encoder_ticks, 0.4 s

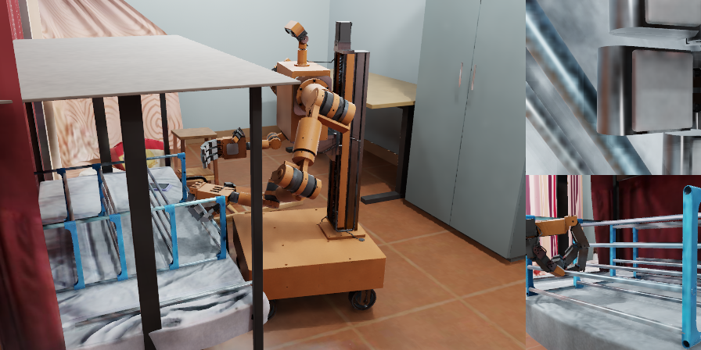R joints 54 -69 -85 -94 19 -27 90, 321 -323 216, -5 99 12, -59 -12 80, 114, tips -130 -31 146, -226 -161 109, -204 -194 105, -175 -219 94. L joints -115 -51 -5 100 85 -57 62, 475 228 89, 0 -3 -100, 92 40 -1, 0, tips -139 68 119, -121 92 110, -67 84 91, -45 108 82. Torso joints 358. Base. Camera 583 2129 964, -17 -92 -34, -98 18 0
2667,1265,1080,980,2264,1736,3070,114,-130,-31,146,-226,-161,109,-204,-194,105,-175,-219,94,742,1473,1990,3183,3019,1403,2752,0,-139,68,119,-121,92,110,-67,84,91,-45,108,82,358,0,0,2048

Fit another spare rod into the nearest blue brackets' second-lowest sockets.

2667,1265,1080,980,2264,1736,3070,114,-131,-31,146,-225,-161,110,-203,-194,105,-174,-219,94,739,1476,1990,3179,3025,1407,2741,0,-140,69,118,-122,92,110,-67,84,91,-45,108,82,358,0,0,2048
